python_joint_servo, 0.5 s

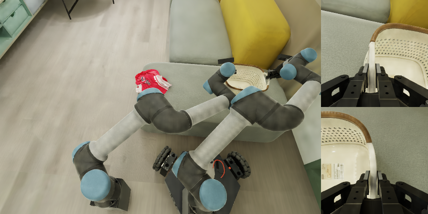R joints -225 -36 43 -104 -72 -42, 756 -713 554, 30 13 -95, -2 -99 -14, 11. L joints -233 -27 39 -140 -71 -51, 758 -415 555, 61 -27 -74, -4 -95 32, 10. Camera -110 -14 1433, 54 2 -84, 7 -100 3
right.servo_j([-3.929, -0.636, 0.745, -1.811, -1.265, -0.727])
right.gripper.move(0.011)
left.servo_j([-4.072, -0.466, 0.675, -2.449, -1.235, -0.888])
left.gripper.move(0.010)

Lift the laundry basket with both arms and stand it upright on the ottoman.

right.servo_j([-3.933, -0.640, 0.742, -1.792, -1.263, -0.732])
right.gripper.move(0.074)
left.servo_j([-4.078, -0.474, 0.681, -2.439, -1.233, -0.890])
left.gripper.move(0.076)
